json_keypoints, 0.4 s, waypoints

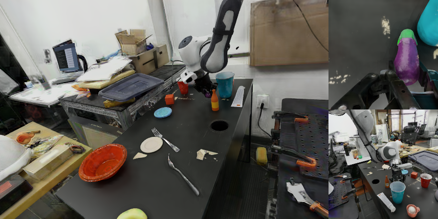R 516 -269 31, -9 -40 -91, -99 16 3, 35. Camera 231 536 452, 53 -70 -47, -84 -49 -22
{"arm": {"points": [527.8, -220.4, 140.1, 543.4, -273.1, 30.0, 489.4, -264.1, 31.6]}}

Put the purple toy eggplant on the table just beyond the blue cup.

{"arm": {"points": [528.5, -224.2, 127.0, 530.1, -275.6, 18.1, 510.2, -272.3, 18.1]}}
